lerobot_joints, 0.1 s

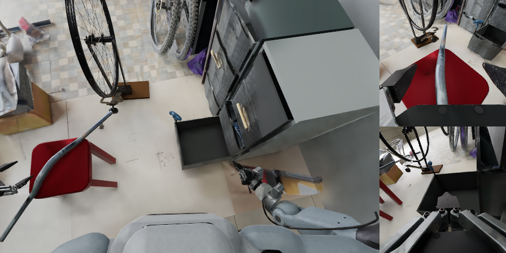R joints -64 -15 -45 125 78 47 -7, 289 -271 390, 75 52 -41, 43 -85 -30, 0. L joints 11 26 66 -73 -91 -22 75, 265 604 491, 68 -55 -49, -56 -82 13, 101. Camera 151 4 1300, 33 -7 -94, -3 -100 6
{"right_j1.pos": -64.0, "right_j2.pos": -15.3, "right_j3.pos": -44.5, "right_j4.pos": 125.2, "right_j5.pos": 77.6, "right_j6.pos": 46.5, "right_j7.pos": -6.6, "right_grip.pos": 0, "left_j1.pos": 11.4, "left_j2.pos": 25.7, "left_j3.pos": 66.3, "left_j4.pos": -73.3, "left_j5.pos": -90.6, "left_j6.pos": -21.6, "left_j7.pos": 74.6, "left_grip.pos": 100}

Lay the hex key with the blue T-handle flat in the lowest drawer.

{"right_j1.pos": -60.1, "right_j2.pos": -6.6, "right_j3.pos": -41.5, "right_j4.pos": 128.3, "right_j5.pos": 81.0, "right_j6.pos": 37.0, "right_j7.pos": 4.3, "right_grip.pos": 0, "left_j1.pos": 11.4, "left_j2.pos": 25.7, "left_j3.pos": 66.3, "left_j4.pos": -73.3, "left_j5.pos": -90.6, "left_j6.pos": -21.6, "left_j7.pos": 74.6, "left_grip.pos": 100}
